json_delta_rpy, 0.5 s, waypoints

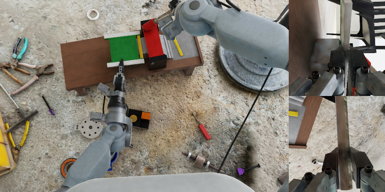R 682 -128 325, 61 8 -79, 64 55 54, 15. L 554 69 196, 99 -13 -2, 2 0 100, 6. Camera 104 7 1197, 29 -2 -96, -5 -100 0

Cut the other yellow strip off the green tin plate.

{"right": {"position": {"x": -0.4, "y": -0.7, "z": -0.7}, "rotation": {"roll": 0.1, "pitch": -0.1, "yaw": 0.0}, "grip": 0.00}, "left": {"position": {"x": 0.1, "y": -6.3, "z": 7.9}, "rotation": {"roll": -0.5, "pitch": -1.4, "yaw": -0.1}, "grip": 0.00}}
